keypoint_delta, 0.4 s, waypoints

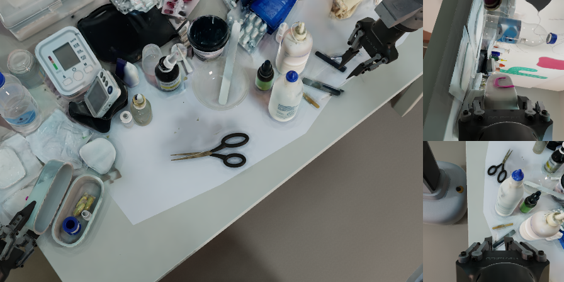R 254 1131 483, -36 92 -18, -55 -5 84, 22. L -322 1190 230, 54 -3 84, -16 -98 6, 62. Camera 1262, 0 96 29, 100 0 0

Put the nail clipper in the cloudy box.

R546576597496497494523510515 L500500500507540497494459503
